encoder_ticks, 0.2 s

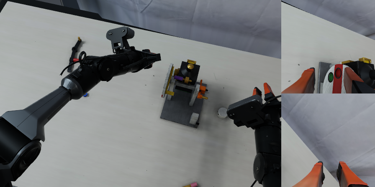R joints 4 86 -45 2 -19 -52, 443 -265 259, 96 5 -27, 24 -63 74, 20. L joints -14 115 -89 -29 23 -12, 512 58 188, 65 -42 -64, 0 -84 55, 37. Camera 68 -32 895, 41 10 -91, 25 -97 0
2096,3026,1538,2069,1829,1461,20,1885,3351,1038,1721,2308,1916,37

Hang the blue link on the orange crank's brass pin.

2096,3026,1538,2069,1829,1461,20,1923,3367,1019,1789,2396,1832,37
